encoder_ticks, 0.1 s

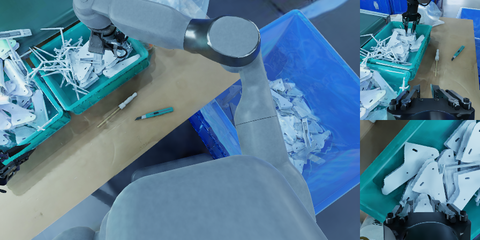R joints 37 89 -72 57 -2 13 -74, 623 91 59, 24 3 -97, 34 93 11, 35. L joints 27 50 34 -120 -84 -11 53, 290 361 181, 51 -57 -64, -75 -67 0, 21. Camera 109 -25 857, 23 -6 -97, -23 -97 0
2469,3056,1231,2698,2024,2195,1204,35,2352,2614,2438,679,1091,1918,2648,21

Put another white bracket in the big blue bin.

2466,3057,1230,2697,2023,2197,1205,35,2352,2614,2438,679,1091,1918,2648,22
